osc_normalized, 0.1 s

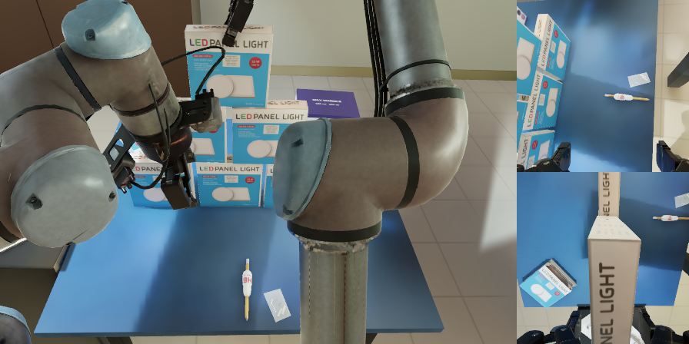R 627 -4 517, -1 38 -93, -100 0 1, 62. L 328 53 384, 21 -18 -96, -98 -10 -19, 88. Camera -116 -31 837, 72 -5 -69, -3 -100 4

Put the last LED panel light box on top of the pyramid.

[-0.010, -0.014, 0.069, 0.027, -0.051, 0.000, -1.00, 0.000, 0.000, 0.000, 0.000, 0.000, 0.000, -1.00]
